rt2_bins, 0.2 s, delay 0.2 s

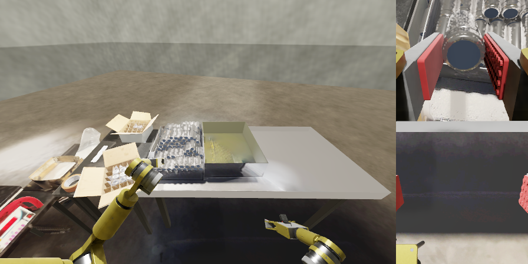R 373 -419 -79, 54 0 -84, -1 -100 0, 83. L 588 240 167, 70 9 -71, 13 -99 0, 32. Base. Camera 57 0 760, 81 0 -58, 0 -100 0

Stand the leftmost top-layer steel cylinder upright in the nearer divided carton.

0 128 128 128 128 128 128 0 119 146 139 120 164 139 255 128 128 128
